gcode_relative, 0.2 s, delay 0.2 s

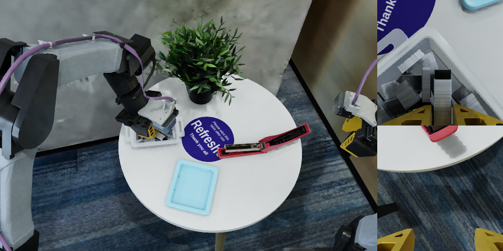R 254 -358 87, 15 44 -89, 94 -34 0, 42. L 309 71 27, -26 -37 -89, -83 55 1, 12. Camera -116 3 718, 54 -2 -84, -1 -100 1

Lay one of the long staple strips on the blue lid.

T1 G91 G1 X0.0 Y0.0 Z0.0 A0.0 B0.0 C0.0 S42.2
T2 G91 G1 X0.5 Y-0.6 Z-0.6 A0.0 B-0.1 C0.0 S6.3
